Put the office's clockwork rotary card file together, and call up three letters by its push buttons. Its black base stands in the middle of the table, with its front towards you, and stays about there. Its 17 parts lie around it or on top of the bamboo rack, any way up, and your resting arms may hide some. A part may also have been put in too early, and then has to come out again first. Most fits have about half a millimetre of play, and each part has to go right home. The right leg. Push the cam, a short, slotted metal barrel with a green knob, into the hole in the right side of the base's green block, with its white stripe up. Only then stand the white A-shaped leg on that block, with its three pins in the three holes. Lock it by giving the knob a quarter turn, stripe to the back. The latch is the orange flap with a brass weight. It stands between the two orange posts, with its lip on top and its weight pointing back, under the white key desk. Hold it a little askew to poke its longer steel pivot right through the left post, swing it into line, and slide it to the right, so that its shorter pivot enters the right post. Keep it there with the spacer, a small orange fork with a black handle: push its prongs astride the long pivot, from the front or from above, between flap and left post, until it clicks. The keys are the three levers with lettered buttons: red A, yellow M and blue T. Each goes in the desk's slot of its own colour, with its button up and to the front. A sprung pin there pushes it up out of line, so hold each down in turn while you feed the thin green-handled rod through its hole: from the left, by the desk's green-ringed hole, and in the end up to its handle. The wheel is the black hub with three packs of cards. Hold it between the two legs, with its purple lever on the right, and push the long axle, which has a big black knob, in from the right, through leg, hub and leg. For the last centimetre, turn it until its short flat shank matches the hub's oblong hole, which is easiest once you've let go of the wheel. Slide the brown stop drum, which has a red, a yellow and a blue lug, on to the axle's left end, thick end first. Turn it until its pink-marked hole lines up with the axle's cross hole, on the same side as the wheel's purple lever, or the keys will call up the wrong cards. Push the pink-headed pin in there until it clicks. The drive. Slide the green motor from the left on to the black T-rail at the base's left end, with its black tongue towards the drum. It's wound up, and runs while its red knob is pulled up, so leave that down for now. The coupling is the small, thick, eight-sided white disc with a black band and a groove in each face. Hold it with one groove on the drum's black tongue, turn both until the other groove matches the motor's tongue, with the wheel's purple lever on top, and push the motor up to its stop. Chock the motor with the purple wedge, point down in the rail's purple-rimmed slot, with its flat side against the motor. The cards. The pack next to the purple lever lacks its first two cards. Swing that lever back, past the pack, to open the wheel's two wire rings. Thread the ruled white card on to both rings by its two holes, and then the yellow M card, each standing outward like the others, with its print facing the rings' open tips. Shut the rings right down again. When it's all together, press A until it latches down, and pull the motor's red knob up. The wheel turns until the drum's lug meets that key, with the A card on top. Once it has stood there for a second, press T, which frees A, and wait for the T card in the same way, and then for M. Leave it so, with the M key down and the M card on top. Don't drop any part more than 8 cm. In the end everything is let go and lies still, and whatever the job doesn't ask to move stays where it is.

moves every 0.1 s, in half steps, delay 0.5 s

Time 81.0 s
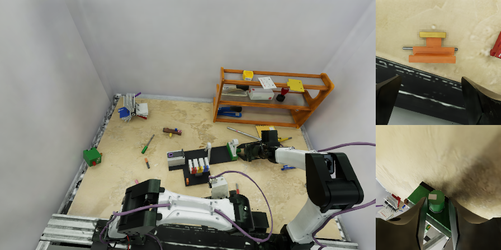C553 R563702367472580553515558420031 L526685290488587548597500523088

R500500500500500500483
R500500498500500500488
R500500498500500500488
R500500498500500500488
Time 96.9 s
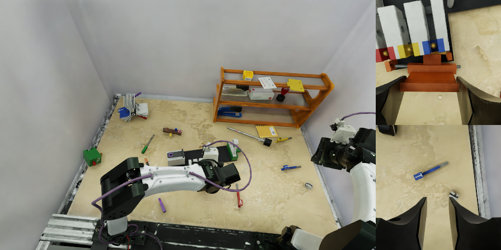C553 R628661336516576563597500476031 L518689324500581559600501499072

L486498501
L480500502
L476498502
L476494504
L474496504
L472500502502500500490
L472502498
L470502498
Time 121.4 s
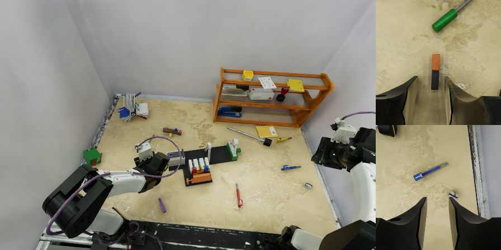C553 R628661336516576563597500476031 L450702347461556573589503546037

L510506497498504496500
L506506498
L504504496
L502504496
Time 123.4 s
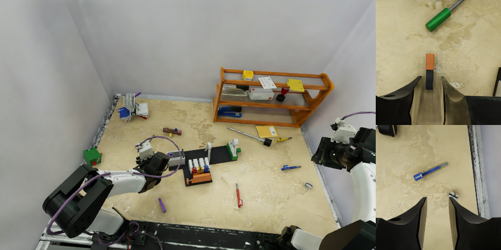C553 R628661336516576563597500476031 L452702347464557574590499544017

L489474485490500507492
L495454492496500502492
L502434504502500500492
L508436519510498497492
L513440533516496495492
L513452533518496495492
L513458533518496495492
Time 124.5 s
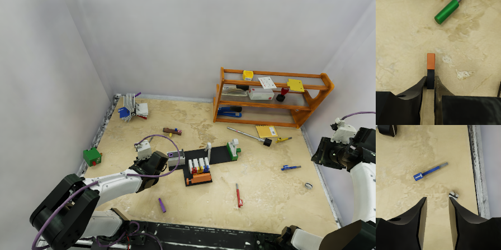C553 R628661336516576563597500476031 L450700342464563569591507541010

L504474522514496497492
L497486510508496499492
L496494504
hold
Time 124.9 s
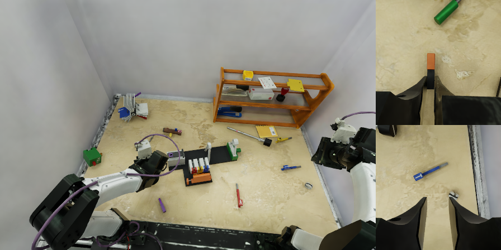C553 R628661336516576563597500476031 L451698344465562570591505541010

hold
hold
hold
hold
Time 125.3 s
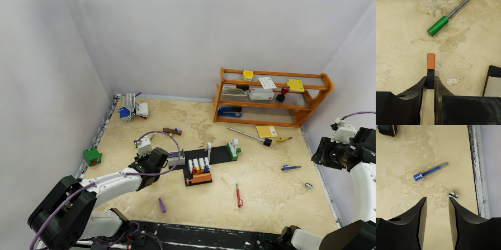C553 R628661336516576563597500476031 L452694347465558573590500543010

L514490475494500500492
L529476454490500501492
L537468437486500503492
L547468432486502503492
L541478429484500505492
L541482429484502505492
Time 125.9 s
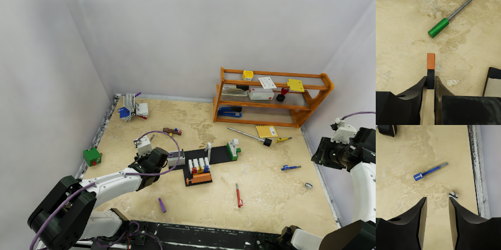C553 R628661336516576563597500476031 L452694347464558573590500543010

L520494446486498507492
L522506446485500509492
L526516442485502511492
L545516434483506511492
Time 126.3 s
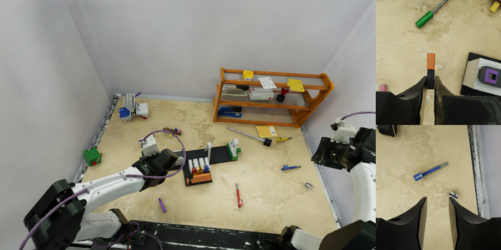C553 R628661336516576563597500476031 L462687342470560574592497540010

L555512432485508511492
L553514434485506511492
L549516434485506511492
L547518432485506511492
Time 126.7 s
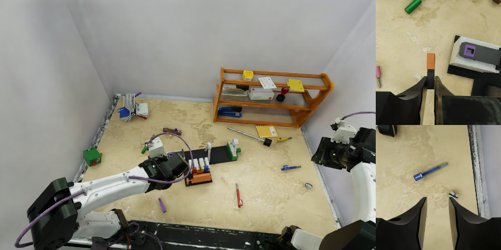C553 R628661336516576563597500476031 L471683335474563573593496537010

L547518432485506511492
L549520430483508511492
L526522446485504511492
L526524450485504509492
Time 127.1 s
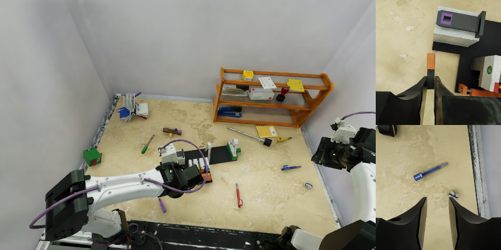C553 R628661336516576563597500476031 L483682327480565573595496530010

L530524452487506509492
L552526444486510507492
L538526451487508509492
L515550463487506511492
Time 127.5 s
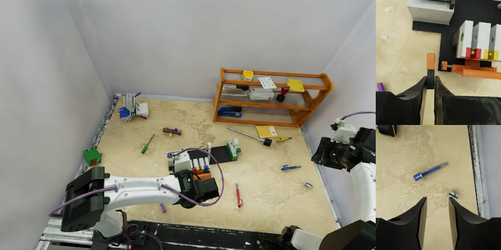C553 R628661336516576563597500476031 L496682320485567573597495524010

L492568473489502515492
L488580477489502517492
L486586475489504517492
L484570477491504515492
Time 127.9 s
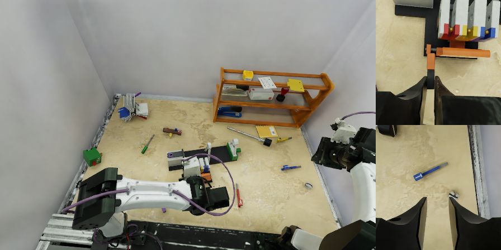C553 R628661336516576563597500476031 L505682314491569572598492520010

L479556488491502515492
L475546494493502515492
L472544496491502517492
L466542501491502519492
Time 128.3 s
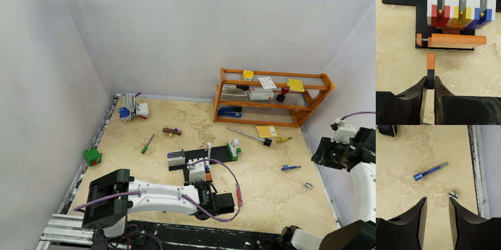C553 R628661336516576563597500476031 L508687312491570571598494519010

L466536505491502519492
L464534505491502519492
L464534505491502519492
L464532505491502519492
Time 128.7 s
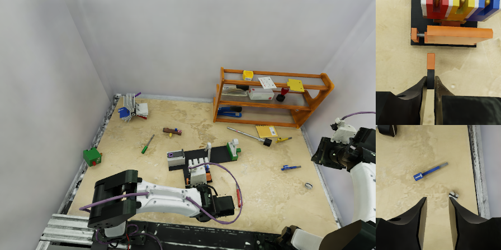C553 R628661336516576563597500476031 L509692312492570571598493518010

L464530505491502519492
L464530501491502519492
L465530495491502519492
L467528488491502517492
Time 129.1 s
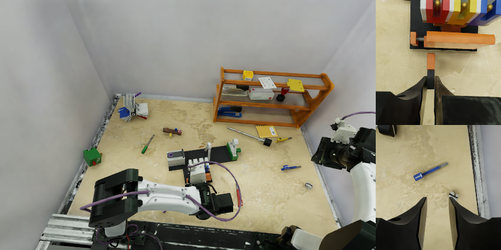C553 R628661336516576563597500476031 L509693314491570571598493519010

L469528488491502517492
L469528488491502517492
L469528488491502517492
L471526490493502517492
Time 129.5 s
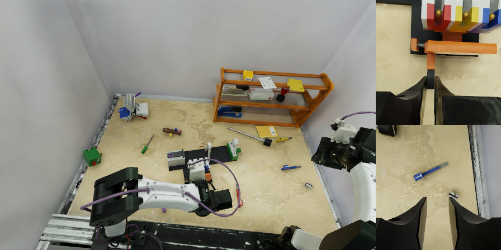C553 R628661336516576563597500476031 L508693316491570571598494519010

L477520492493502513492
L486512495497502508492
L490504497
L496500498
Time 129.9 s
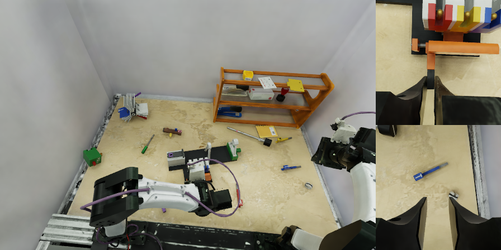C553 R628661336516576563597500476031 L508694316490570570598495519010

hold
hold
hold
hold
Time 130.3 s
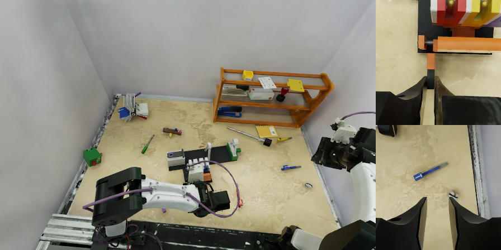C553 R628661336516576563597500476031 L505697315487572569598500518010

hold
L502498504
L500496506
L501496510
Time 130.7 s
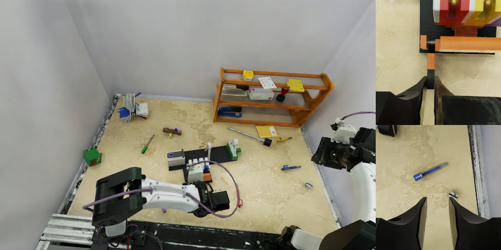C553 R628661336516576563597500476031 L505697315487572568598501518010

L501496512
L501496514
L503496514
L503496512504500496492
L503496512
L505496510504500496492
L507492510504500494492
L509492509504500494492
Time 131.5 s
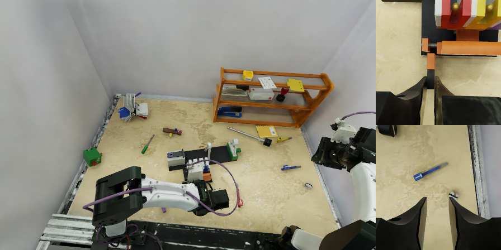C553 R628661336516576563597500476031 L504697316486572568598503518010

L509492511504498494492
L509492511504498494492
L509492509504498494492
L509492509506498494492
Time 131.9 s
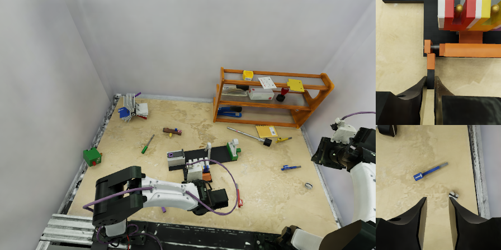C553 R628661336516576563597500476031 L503697316485572568598504517010

L507492510506498494492
L507492510506498494492
L507492510506498494492
L505490508504498496492
